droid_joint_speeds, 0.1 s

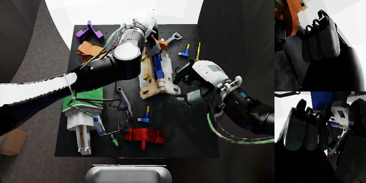R joints -49 -57 58 16 40 -35, 417 -97 66, -10 94 -31, -99 -10 0, 32, tips 40 99 68, 43 45 77, 23 76 1, 39 72 -12, 53 71 -25. L joints 10 -90 74 77 52 -45, 541 -37 125, 10 -76 -64, 99 11 3, 10, tips 34 -90 73, 36 -58 79, 15 -76 10, 30 -76 -4, 44 -76 -15. Camera 144 0 700, 39 3 -92, 2 -100 -3

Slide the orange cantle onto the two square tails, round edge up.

[0.00, 0.00, 0.00, 0.01, -0.01, 0.00, 0.83, 0.000, 0.000, 0.000, 0.000, 0.000, 0.000, 0.000, 0.000, 0.000, 0.000, 0.000, 0.000, 0.000, 0.000, 0.000, 0.02, 0.02, -0.03, 0.03, 0.00, -0.06, 0.77, -0.001, -0.013, 0.005, 0.001, 0.011, 0.005, 0.000, 0.000, 0.000, 0.000, 0.000, 0.000, 0.000, 0.000, 0.000]
